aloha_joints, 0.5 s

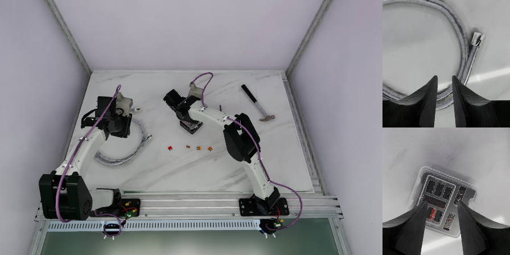R joints 44 130 109 -49 39 60, 410 -12 60, 62 -26 -74, -37 -93 1, 44. L joints -3 72 53 -38 7 10, 294 276 118, 54 -14 -83, -25 -97 0, 22. Camera -169 5 945, 50 -1 -86, -1 -100 1
[-0.056, 1.260, 0.931, -0.657, 0.117, 0.168, 0.26, 0.775, 2.266, 1.894, -0.859, 0.676, 1.039, 0.52]

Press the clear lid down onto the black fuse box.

[-0.056, 1.260, 0.931, -0.657, 0.117, 0.168, 0.26, 0.799, 2.251, 1.879, -0.912, 0.611, 1.055, 0.53]
